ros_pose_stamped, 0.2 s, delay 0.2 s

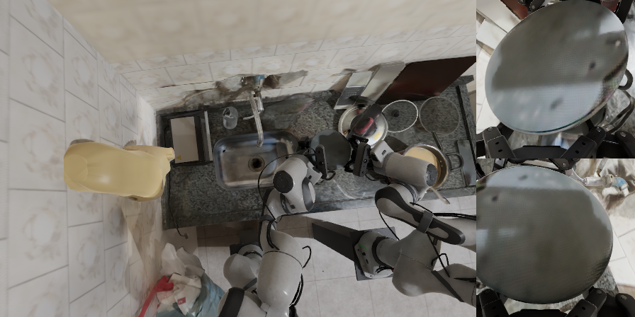R 457 -109 304, 42 48 -77, 91 -22 35, 88. L 466 15 305, 35 -51 -78, -93 -10 -36, 88. Camera 311 334 1440, 14 -1 -99, -11 -99 0
right_pose: {position: {x: 0.4565, y: -0.1091, z: 0.3037}, orientation: {x: -0.706, y: -0.622, z: -0.336, w: 0.046}}
right_gripper: {position: 0.0884}
left_pose: {position: {x: 0.4657, y: 0.0153, z: 0.3049}, orientation: {x: 0.667, y: -0.669, z: 0.324, w: 0.057}}
left_gripper: {position: 0.0883}

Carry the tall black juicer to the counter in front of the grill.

right_pose: {position: {x: 0.4082, y: 0.0370, z: 0.3638}, orientation: {x: -0.675, y: -0.647, z: -0.347, w: 0.071}}
left_pose: {position: {x: 0.3956, y: 0.1080, z: 0.3764}, orientation: {x: 0.672, y: -0.650, z: 0.345, w: 0.076}}
left_gripper: {position: 0.0879}
